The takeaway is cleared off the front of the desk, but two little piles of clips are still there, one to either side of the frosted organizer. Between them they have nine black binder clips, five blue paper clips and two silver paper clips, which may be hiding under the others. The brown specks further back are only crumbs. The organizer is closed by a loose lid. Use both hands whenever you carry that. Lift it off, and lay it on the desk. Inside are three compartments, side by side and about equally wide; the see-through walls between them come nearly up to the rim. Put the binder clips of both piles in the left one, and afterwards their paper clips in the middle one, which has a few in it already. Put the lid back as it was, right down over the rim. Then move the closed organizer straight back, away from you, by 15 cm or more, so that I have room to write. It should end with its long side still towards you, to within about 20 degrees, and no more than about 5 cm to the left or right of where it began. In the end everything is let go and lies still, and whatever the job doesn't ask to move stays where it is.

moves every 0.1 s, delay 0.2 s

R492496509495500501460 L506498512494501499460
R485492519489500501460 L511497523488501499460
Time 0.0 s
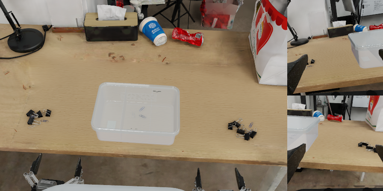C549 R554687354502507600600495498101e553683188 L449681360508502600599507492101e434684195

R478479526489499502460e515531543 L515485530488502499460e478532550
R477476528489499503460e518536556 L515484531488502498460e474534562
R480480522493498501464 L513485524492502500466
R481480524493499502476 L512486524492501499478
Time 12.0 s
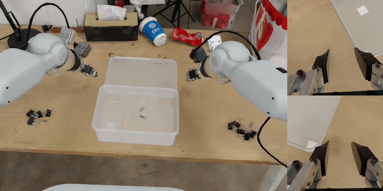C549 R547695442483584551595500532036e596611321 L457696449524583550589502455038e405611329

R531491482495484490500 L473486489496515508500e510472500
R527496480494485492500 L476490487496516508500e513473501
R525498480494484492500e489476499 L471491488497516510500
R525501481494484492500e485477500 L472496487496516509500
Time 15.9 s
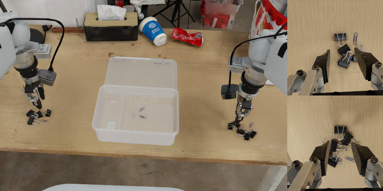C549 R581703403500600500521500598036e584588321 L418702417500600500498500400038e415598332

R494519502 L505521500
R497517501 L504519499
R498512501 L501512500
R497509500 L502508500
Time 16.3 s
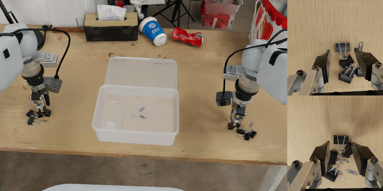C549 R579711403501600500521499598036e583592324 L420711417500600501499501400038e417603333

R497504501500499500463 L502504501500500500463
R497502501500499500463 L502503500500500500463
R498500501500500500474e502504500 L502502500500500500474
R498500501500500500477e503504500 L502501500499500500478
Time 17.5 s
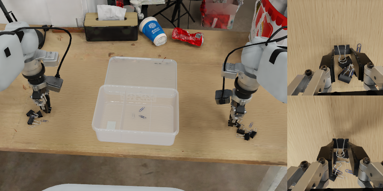C549 R578707403500600500520501598024e583592323 L421707417500600500499500400024e417602333

R501500498 L497501498
R501500499 L497500499
L497500499
L498500499
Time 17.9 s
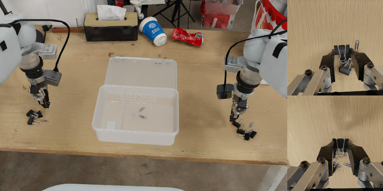C549 R578702404500600500520500598024e584589322 L421702418500600501499501400024e417598332

hold
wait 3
R499500500 L513494496500504500490
R497499500501501500490 L526488492500507500490
R496498500 L531484491500508499490
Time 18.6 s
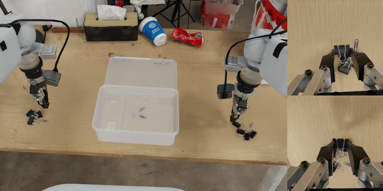C549 R579702404500600500520500598024e584589322 L421702417500600500498500400024e417597332

R492497499 L533484491500509499490
R491496500501501501490 L534484490500510500490
R489495500 L538482490500510500490
R489495500502501501490 L537482490501510499490
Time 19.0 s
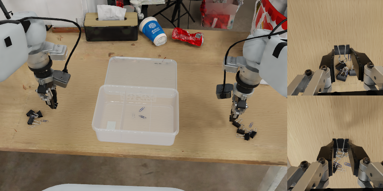C549 R577702404500600501521499598024e584588322 L431698413500600500488500401024e418590330

R488495501 L536483490501510499490
R487494499502501502490 L536483489500510500490
R487494500 L538485490500510500490
R486494499502501502490 L538487489500510500490e505491497
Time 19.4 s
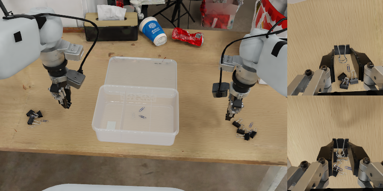C549 R574700404499600503523497597024e584586321 L444691408500600500476500403024e420583328

R486494500 L537489489500510499490e504493498
R485493499502501502490 L540492488500509498490
R484492500502502501490 L539495488500509499490
R483492499502502502490 L540497488500510500490
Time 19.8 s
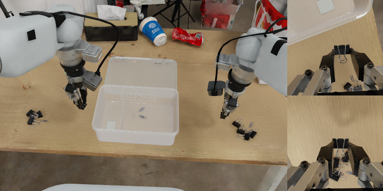C549 R569698404497600506525495597024e584584319 L457687404500600500463500407024e424580327

R481492500503501502490e504495496 L536506489500510500490
R480492499503501502490 L534514490500511500490e505509506
R482492499502501502490 L528517490500509500490e501513507
R482491500502502502490 L520526491499506498490
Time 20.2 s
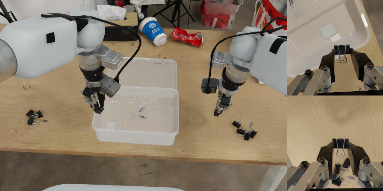C549 R563696405496599510528492596024e585581318 L471688400499600501451500413024e429578328

R481491500503502502490 L508532496500504499490
R480492499503502502490 L502534496499503500490
R477490499503502502490 L502533496e496523508
R473488499504503503490e492486496 L502533499e494526508
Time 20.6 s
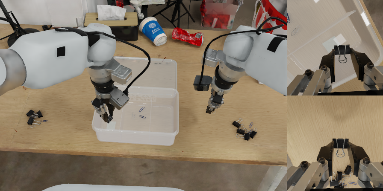C549 R556693405494599514532489594024e585579317 L476698398500600501445501417024e429585331

R468488499505503503490e490485496 L504520499499500498514
R470491499504502501490 L503506499500500499512
R470494498503502502490 L502483502501500499510
R469495499504503503490 L502468501
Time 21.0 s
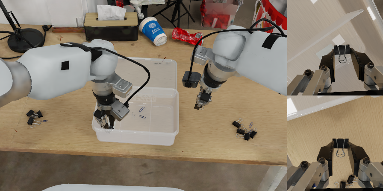C549 R546688406491598520537485592024e583575315 L476709397499600500444499417028e428592333

R476496498503502502490e488490498 L503466502e491489494
R475498497503501502490e484488499 L502466501e490491494
R477498500504502501490 L500465500
R477500498503502501490 L499465503501499499500
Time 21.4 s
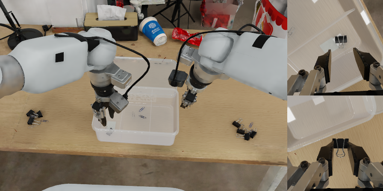C549 R535687407488596525542481589024e581573315 L475699397499600500444500417034e426588331

R470499498503502502490 L487476506
R463500498504503503490e484495502 L474486508
R461501497504503503490e481494502 L468491509500499500500
R464501497505503502490 L469494509
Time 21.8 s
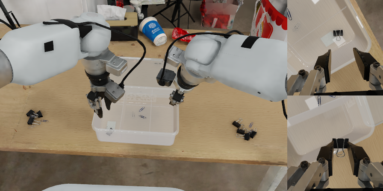C549 R525686408487594532547477586024e577571316 L472689398500600500444500417034e422584329

R463499499505504503490 L468497510501498500500
R462501496504503503490 L467499509
R462502496504503503490 L467502508
R461502496505503503490 L467505508500499500500
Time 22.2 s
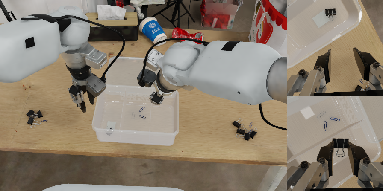C549 R511685409486591540553473580024e571571317 L459687402500600500446500416034e417585328

R460501496505503503490 L467506508e495504499
R461502496504503503490 L468507508500498500500e496504500
R461502498504503504490 L467508509
R462502498505503504490 L468509509
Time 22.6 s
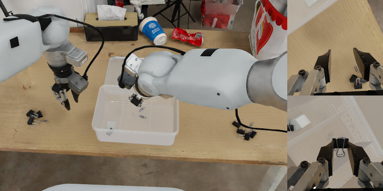C549 R496685410485587547559469575024e566573320 L446689405500600500447500415034e413587327

R468510504505504503490 L467509509500498500500
R472520508505504503490 L466509509
R477524510504503503490e493535517 L468509508
R484526511502502502490e500539517 L468509508500498500500
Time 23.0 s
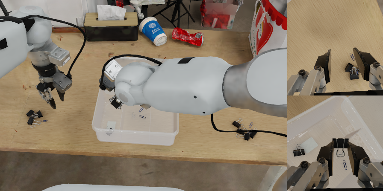C549 R483687412484582555565467569024e559578324 L433692409500600500448500414034e410590327

R490529513 L467509509
R495528514501502501490 L467508508
R495525513e496530509 L467509508
R496525511e499532509 L466509509500498500500
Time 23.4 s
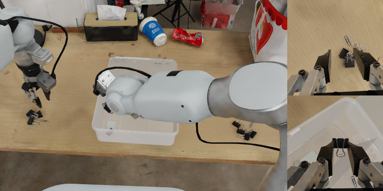C549 R478697417483580558567466566024e557591330 L420696413500600500450500414034e409596328

R496520509 L471508508
R498510505499500500514 L473507509
R498502501500499500512 L474507510501499499500
R501487492500500500510e512497499 L482505506
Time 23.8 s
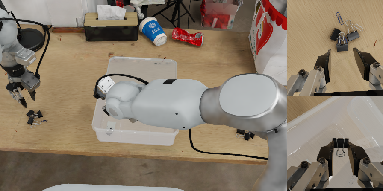C549 R477705422484579559568466565024e556600332 L407699416500600500451499413034e409603330

R504475484e520489496 L494501503
R502471483 L503499502
R503470482499494498500 L503499502
R506470480498490496500 L503499502
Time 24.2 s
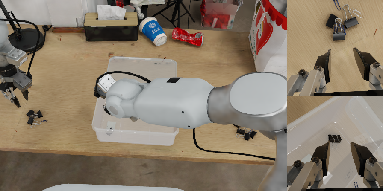C549 R478700419484580559568466565034e560598331 L401701418500600500452500412034e410608331

R508469485499491496500 L503499501
R520479490499490494500
R530487493498488493500
R533492497498490494500e511472485 Le504496501
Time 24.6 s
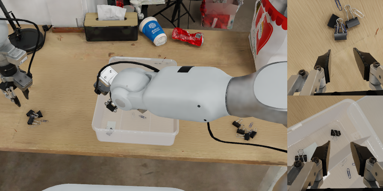C549 R480689412481582554558465574034e566588328 L402701418500600500452500412034e410608331

R533495499498490494500e507474486 Le504496501
R537498500498488493500 L496499499
R537499502498490494500
R537499503498490494500
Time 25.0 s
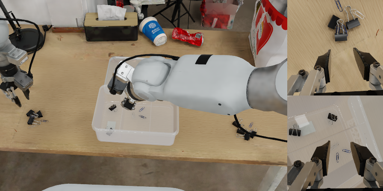C549 R492687409479586547541464584034e570579322 L402701418500600500452500412034e411608332

R536498503497489494500
R536498504498491494500e505489492
R536498505499490494500
R537499502498489493500
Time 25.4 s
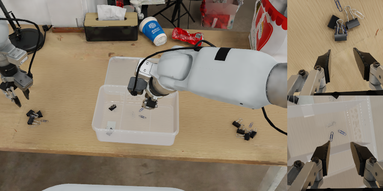C549 R506687409479589540524465591034e575575319 L402701418500600500452500412034e411607332

R537499504498491494500
R536498504498490494500e513502497
R538498503498489494500e515505498
R533499503498490495500
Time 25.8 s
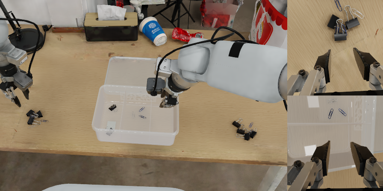C549 R520687408482592533506467594034e577573317 L402701418500600500452500412034e411607332

R533501502497490495500
R536501503497489494500
R536501504498490494500
R535504503498490494500e510509501
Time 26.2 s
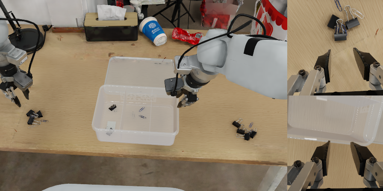C549 R533687408484595526487471595034e581574316 L402701418500600500452500412034e411607332

R536507502497489494500e511512502
R532508502497490495500
R531509502498490495500
R535511501498489494500
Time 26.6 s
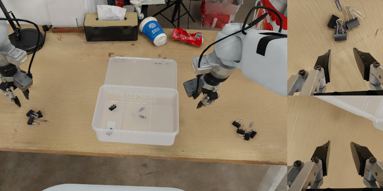C549 R548689408488597520470477593034e584577316 L402701418500600500452500412034e411607332

R534511501497490494500
R533511501497490494500
R535511502497489494500e506515505
R532511501497490494500e506515504
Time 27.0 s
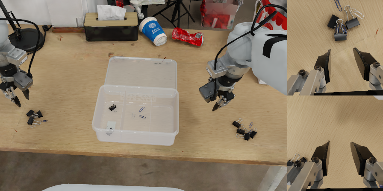C549 R560692408493599515454484587034e585581318 L402701418500600500452500412034e411607332

R529510502498490495500
R526509502498490495500
R526509501498492496500
R520507501498494497500 Le505498502
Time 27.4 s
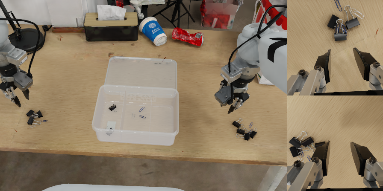C549 R573696408499599510439491579034e586585320 L402701418500600500452500412034e411607332

R516506501499495497500 Le505498502
R514505501499496497500e507509501 L496500499
R511504500499496498500e508509500
R506503500
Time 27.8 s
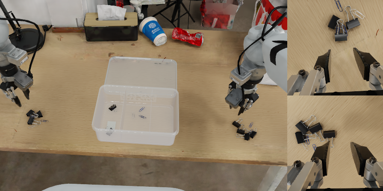C549 R582699408504600508432497573034e586589321 L402701418500600500452500412034e412606332

R505502500500498499500
R506502500499497499500
R506503500499497499500
R508503501499497498500
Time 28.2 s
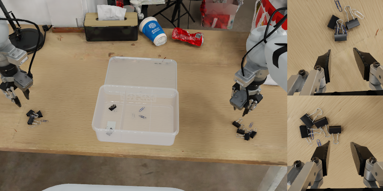C549 R585700408505600507429498571034e588591321 L402701418500600500452500412034e412606332

R503502500e505506500
Re505505499
R497501500
R499500500
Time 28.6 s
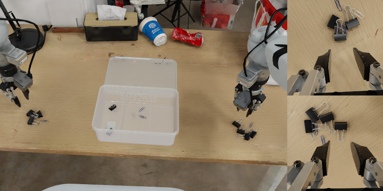C549 R587701408507600506427501568034e589593321 L402701418500600500452500412034e412606332

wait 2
R497509497 L504508499
R495517494500498500500 L507517497500501500500
R496523491500497500500 L506522495
R498523492 L503523495
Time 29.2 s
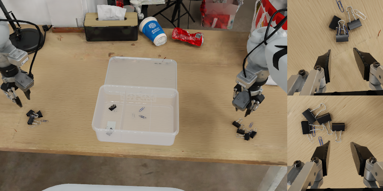C549 R586702408506600507427500568034e590594321 L403703418501600501452501412034e412606332

R500520495e507514500 L500521496
R500517497e506515501 L500519496
R498512499 L499513498
R498507500 L499510499
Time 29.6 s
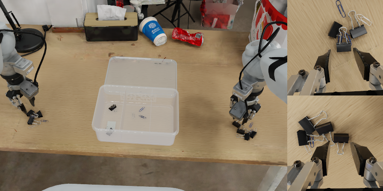C549 R586711406507600507425500566034e591597321 L405710417501600501451501413034e412608332

R500503501500499500465 L499506500500501501466
R500501501500499500465 L499503500500501501466
R499501500500500500476 L499501499499500500477
R499502500500500500477 L499501498499500500478
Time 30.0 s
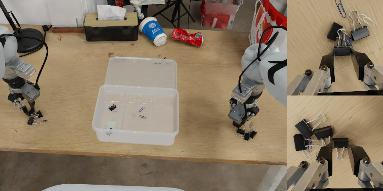C549 R586713406506600507425500566024e592599321 L405713417500600501451501413024e412610333

R499502499500500500477 L499502500500500500478
R499494499 L500494500
R499486499 L500486499
R499472501 L499473500
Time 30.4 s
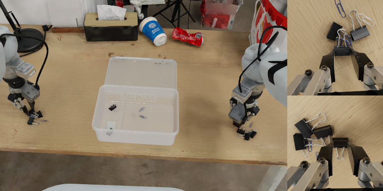C549 R586713405506600507425500566024e592598321 L405713417500600500450500413023e413610333

R500463502e510489491 L499464501
R499474503e509495494 L500475502
R498490502 L500490501
hold
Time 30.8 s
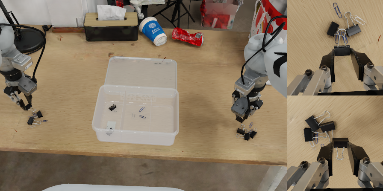C549 R586704405507600507425501566024e593595319 L405703417500600500450500413023e412605332

hold
hold
hold
hold
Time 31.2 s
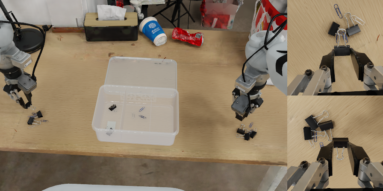C549 R585702405506600507425500566024e594595319 L405702417500600500450500413023e411604331

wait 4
R485495500501505503490 L501500501
R471490499502511506490
R470489499502509506490
R472489498502509505490 L502501499
R469489497503512506490 L503500499
R470490497502509506490e507498495 L503500499
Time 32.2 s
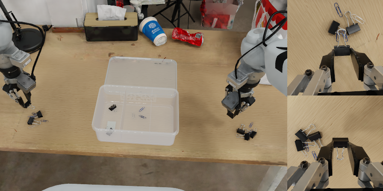C549 R576699406501600509434493575024e595593317 L404702417500600500451500413023e411604331

R469490497502509506490e507500496 L502499500
R466489498503512506490 L502499500
R468491496502509506490 L502499500
R469489497502509506490 L503499500
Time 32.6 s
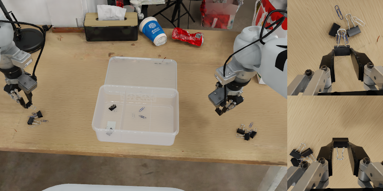C549 R564695405495599514449486585024e597591315 L406702417500600500450500413023e411603331

R468489498503512506490 L503499500
R469489498503509505490 L503499500
R469491497502509506490 L503499500
R466491497502511507490e504505499 L503499500
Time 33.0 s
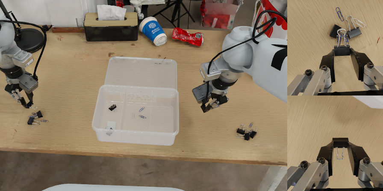C549 R552690405490598519464478591024e598589314 L406702416501600500451500413023e411603331

R469492497502509505490e504506500 L503499499
R467497496502509506490 L503499499
R464500496502511507490 L503498499500501501490
R468501495502509506490 L502499500
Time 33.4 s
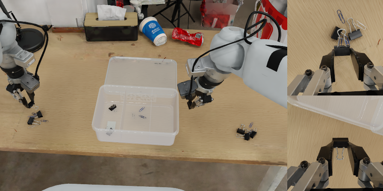C549 R540686405486596525480472594024e599590314 L408701416501600500450500413023e411602331

R467501496502509505490 L504499500
R463501496502511506490 L504499499
R466502494502509505490 L504498499
R466502494502509506490 L503498499500501500490
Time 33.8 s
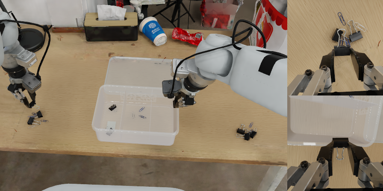C549 R527686406483593532499467595024e598592315 L409701416500600500450500413023e412601331

R463502495502511507490e488501508 L504499499
R466503494501509505490e481487507 L503499499
R470502495502509503490 L503499499
R469500499503511505490 L504498500
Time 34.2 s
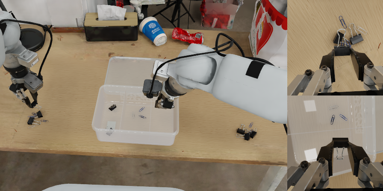C549 R513686405479590538517465592024e595594318 L411700416500600500449500414023e412600331

R472501497502509504490 L504499500500501500490
R472502497502509504490e474486506 L504499499
R468501498503511505490e472490507 L505498499
R470502496503509504490 L504498499
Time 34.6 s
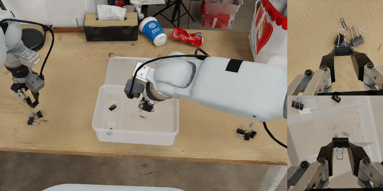C549 R501685405479587544534464587024e586588320 L412700416500600500449500414023e412599330

R469503496502510504490 L504498499500501501490
R465504497502512506490e472504511 L505498499
R466504496502509505490e470497508 L505498500
R478514506503509504490 L505499500
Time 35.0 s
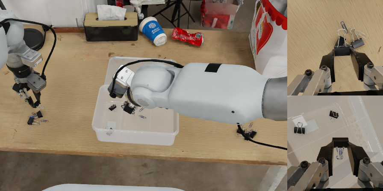C549 R489685405481584551550463578023e578587324 L414699415500600500449500414023e412598330

R482523514503512506490 L506499499500501500490
R485526510501510505490 L506498499
R489528510500505502490e480517508 L505498499
R494531516500503501490e482519508 L506498499
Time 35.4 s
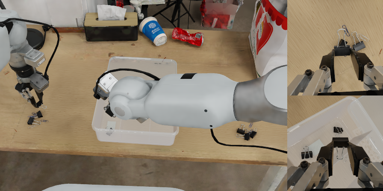C549 R479690408483580558564465568024e568591328 L416699415500600500448500415023e412597330

R498527514 L506498500
R498526513 L507498500500502500490
R496526514 L508497499
R498520509500501500514 L509497499
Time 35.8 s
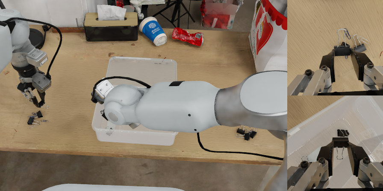C549 R477700413483579558567466566024e562598331 L418698415500600500448500415023e413596330

R500509504500501500512 L510497499
R502489494500501500510 L509497499500501500490
R504476485 L509497499
R503472485e517484495 L507498499e506493500
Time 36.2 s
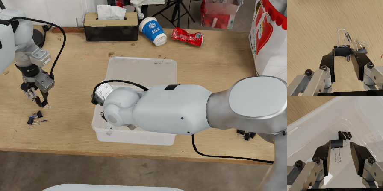C549 R476705415484579559568466565033e560601332 L421697414500600500447500415023e414594330

R505472484499499500500e516482494 L519494498500503500490e509488500
R507472481497500500500 L527491496500504501490
R507470484497500499500 L532490496500504501490
R517479489496500499500 L533490495500504500490
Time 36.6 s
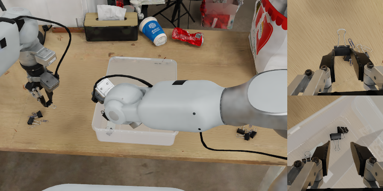C549 R478695409484581557568467566034e566595330 L426696413500600500445500416023e416591330

R529486492495500499500 L535489495500504500490
R533491495496501499500e515474486 L532489496500503500490
R533496496496501498500e510473486 L533490495500503500490
R537499498496501497500 L533490495500503500490
